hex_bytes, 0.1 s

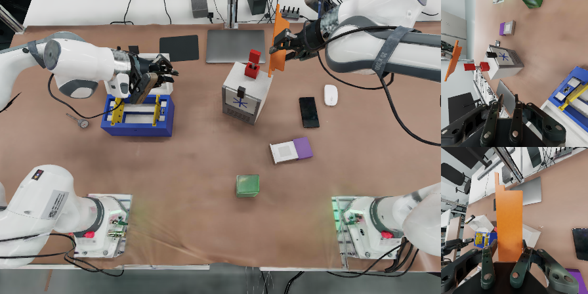R 177 581 504, -52 81 28, 85 53 1, 60. L -186 649 479, 63 70 34, -62 71 -33, 28. Camera 933, -2 95 31, 100 2 0

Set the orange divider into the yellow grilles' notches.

7BD7548238187B37C7C70800800800800800800AA7
